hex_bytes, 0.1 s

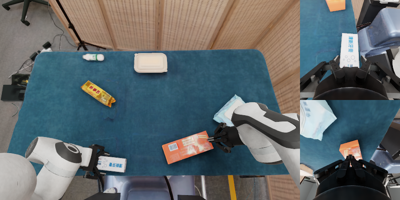R 265 754 106, -50 87 0, 0 0 -100, 1. L -221 816 4, 50 85 -14, -10 -11 -99, 73. Camera 848, -2 93 37, 100 2 0

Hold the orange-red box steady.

800800800800800800FF18138007E38068017F69F2
